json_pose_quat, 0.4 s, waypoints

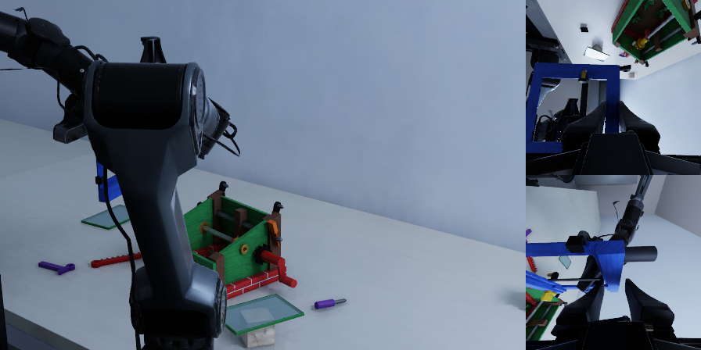R 185 -33 335, 39 92 0, 1 -1 100, 36. L 237 2 269, 24 -83 -50, 96 27 1, 22. Camera -577 -894 577, 73 61 -31, 64 -77 0
{"right": {"position": [0.185, -0.033, 0.335], "rotation": [0.138, 0.143, 0.691, 0.695], "gripper": 0.036}, "left": {"position": [0.237, 0.002, 0.269], "rotation": [0.402, 0.524, 0.689, -0.300], "gripper": 0.022}}

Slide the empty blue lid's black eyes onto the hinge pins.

{"right": {"position": [0.186, -0.036, 0.336], "rotation": [0.081, 0.084, 0.703, 0.701]}, "left": {"rotation": [0.401, 0.523, 0.690, -0.300], "gripper": 0.000}}
